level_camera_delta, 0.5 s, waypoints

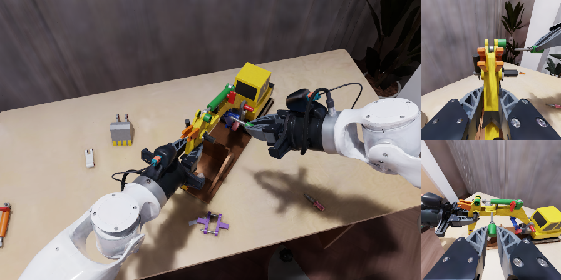R 90 547 377, -77 50 41, 55 17 82, 14. L -34 614 376, 49 28 82, 86 -1 -51, 20. Camera 819, 0 84 54, 100 0 0

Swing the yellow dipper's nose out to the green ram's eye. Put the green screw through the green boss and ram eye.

R484495497500494500486 L500500500500500500480
